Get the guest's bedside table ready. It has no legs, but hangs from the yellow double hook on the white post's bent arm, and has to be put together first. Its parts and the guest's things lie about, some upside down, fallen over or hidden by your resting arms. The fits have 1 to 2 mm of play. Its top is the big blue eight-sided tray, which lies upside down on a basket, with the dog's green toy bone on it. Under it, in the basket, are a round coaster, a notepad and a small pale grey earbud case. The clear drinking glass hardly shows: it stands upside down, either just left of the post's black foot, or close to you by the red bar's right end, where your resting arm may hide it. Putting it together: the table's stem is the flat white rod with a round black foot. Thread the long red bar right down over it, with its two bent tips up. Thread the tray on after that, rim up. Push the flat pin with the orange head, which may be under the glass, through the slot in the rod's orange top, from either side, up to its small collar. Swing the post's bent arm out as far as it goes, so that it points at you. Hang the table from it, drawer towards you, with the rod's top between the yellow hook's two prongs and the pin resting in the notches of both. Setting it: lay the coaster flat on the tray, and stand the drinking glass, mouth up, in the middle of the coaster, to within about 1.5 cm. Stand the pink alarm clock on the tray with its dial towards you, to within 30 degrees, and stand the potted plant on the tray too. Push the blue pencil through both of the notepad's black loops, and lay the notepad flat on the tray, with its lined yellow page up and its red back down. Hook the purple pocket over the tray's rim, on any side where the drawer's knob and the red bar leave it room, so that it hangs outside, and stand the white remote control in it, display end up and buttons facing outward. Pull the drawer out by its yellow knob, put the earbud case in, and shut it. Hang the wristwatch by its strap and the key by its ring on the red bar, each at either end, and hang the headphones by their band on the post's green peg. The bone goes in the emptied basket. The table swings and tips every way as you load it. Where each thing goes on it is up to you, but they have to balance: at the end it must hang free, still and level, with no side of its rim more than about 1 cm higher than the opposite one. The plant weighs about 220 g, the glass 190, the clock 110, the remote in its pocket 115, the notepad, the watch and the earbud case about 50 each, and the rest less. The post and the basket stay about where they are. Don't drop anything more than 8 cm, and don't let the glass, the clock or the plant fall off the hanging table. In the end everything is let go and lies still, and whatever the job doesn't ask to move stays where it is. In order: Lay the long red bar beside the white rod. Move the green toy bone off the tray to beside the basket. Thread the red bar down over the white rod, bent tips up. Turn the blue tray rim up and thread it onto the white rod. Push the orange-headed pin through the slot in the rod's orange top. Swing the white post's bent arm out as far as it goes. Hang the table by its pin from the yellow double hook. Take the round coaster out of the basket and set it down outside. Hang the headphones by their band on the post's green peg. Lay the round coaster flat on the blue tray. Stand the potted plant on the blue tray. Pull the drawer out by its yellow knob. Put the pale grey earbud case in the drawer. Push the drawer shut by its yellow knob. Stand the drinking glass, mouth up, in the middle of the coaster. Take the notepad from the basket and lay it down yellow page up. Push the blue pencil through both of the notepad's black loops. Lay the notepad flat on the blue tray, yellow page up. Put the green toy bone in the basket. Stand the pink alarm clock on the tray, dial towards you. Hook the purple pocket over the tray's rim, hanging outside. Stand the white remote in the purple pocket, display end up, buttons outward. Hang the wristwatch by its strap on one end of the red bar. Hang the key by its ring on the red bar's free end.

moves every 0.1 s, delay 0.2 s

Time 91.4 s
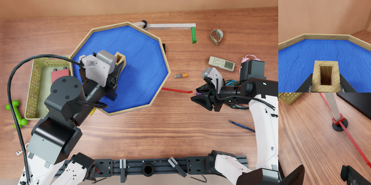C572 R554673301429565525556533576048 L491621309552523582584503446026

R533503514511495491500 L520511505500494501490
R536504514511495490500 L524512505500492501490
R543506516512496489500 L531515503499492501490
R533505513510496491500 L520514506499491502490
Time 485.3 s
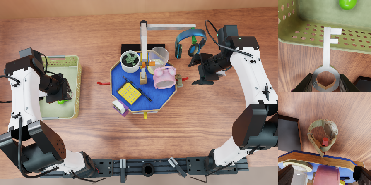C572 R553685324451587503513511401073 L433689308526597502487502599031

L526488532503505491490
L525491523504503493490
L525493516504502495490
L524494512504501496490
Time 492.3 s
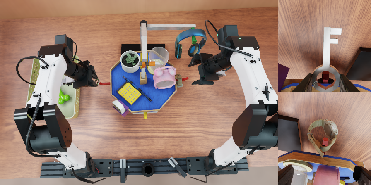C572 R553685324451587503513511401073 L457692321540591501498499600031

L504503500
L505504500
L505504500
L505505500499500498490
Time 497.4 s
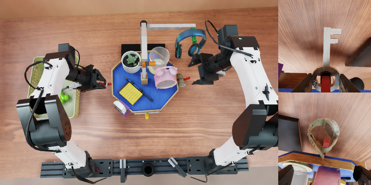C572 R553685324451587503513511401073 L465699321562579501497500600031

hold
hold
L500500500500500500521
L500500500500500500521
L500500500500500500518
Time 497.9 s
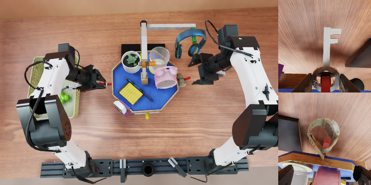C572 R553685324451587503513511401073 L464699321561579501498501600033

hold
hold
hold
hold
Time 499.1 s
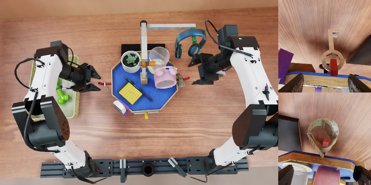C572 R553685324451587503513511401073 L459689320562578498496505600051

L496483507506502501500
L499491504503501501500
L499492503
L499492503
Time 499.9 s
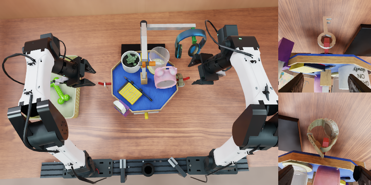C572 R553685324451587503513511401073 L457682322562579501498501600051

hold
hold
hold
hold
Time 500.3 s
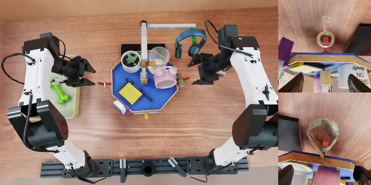C572 R553685324451587503513511401073 L457682321561579501498501600051

hold
hold
hold
hold
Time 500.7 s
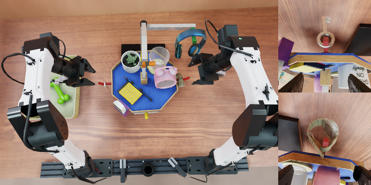C572 R553685324451587503513511401073 L457682321561579501498501600051

hold
hold
hold
hold
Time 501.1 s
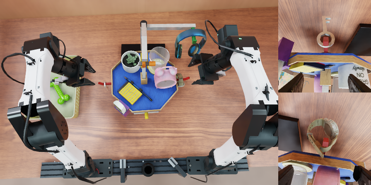C572 R553685324451587503513511401073 L457682321561579501498501600051

hold
hold
hold
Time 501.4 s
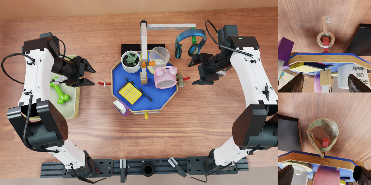C572 R553685324451587503513511401073 L457682321561579501498501600051

hold
hold
hold
hold
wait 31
done
